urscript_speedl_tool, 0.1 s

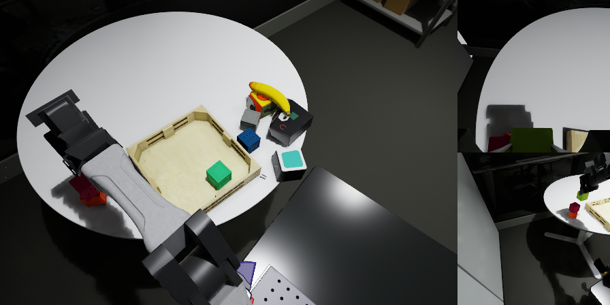R -325 598 352, -55 64 54, 70 1 71, 42. Camera 767, 1 86 51, 100 -1 0

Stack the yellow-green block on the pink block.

speedl(in_tool([-0.001, -0.089, 0.000, 0.10, 0.00, -0.08]), a=5)
rq_move(123)
